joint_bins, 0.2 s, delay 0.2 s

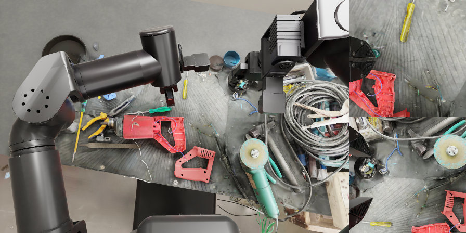R joints 65 -140 -71 -83 -11 -51 85, 454 -168 214, 0 0 -100, 0 100 0, 70. L joints 81 162 79 -85 53 77 -57, 422 58 70, -29 -8 -95, -92 -25 30, 5. Camera 215 24 866, 19 2 -98, 9 -100 0

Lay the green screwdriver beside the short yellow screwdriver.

128 128 128 128 128 128 128 174 130 122 133 116 130 135 143 78
